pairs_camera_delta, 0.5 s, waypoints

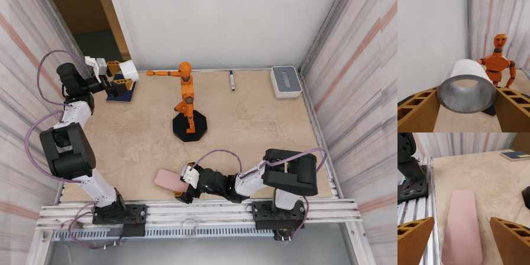R -68 191 900, -83 -2 56, 33 -82 46, 93. L -271 -216 844, 89 -40 22, 45 78 -43, 76. Camera 939, 0 -50 -87

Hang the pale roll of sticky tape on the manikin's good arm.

R: position x=+0 y=+0 z=-1 rotation rx=-0.1 ry=+0.0 rz=-0.3 grip=+1 | L: position x=+9 y=-1 z=+9 rotation rx=-0.5 ry=+0.4 rz=+0.5 grip=-7
